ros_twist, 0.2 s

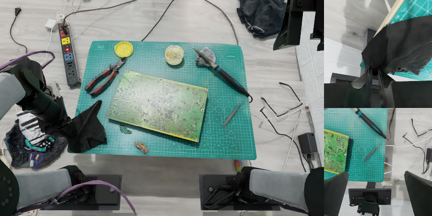R 274 -274 314, 51 0 -86, -1 -100 -1, 87. L 162 288 33, -6 -2 -100, 43 -90 0, 9. Camera 15 -1 622, 37 0 -93, 0 -100 0

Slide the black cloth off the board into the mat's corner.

right_twist: {linear: {x: 0.000, y: 0.000, z: 0.000}, angular: {x: 0.00, y: 0.00, z: 0.00}}
right_gripper: {position: 0.087}
left_twist: {linear: {x: -0.006, y: -0.001, z: 0.000}, angular: {x: 0.00, y: 0.00, z: 0.00}}
left_gripper: {position: 0.000}
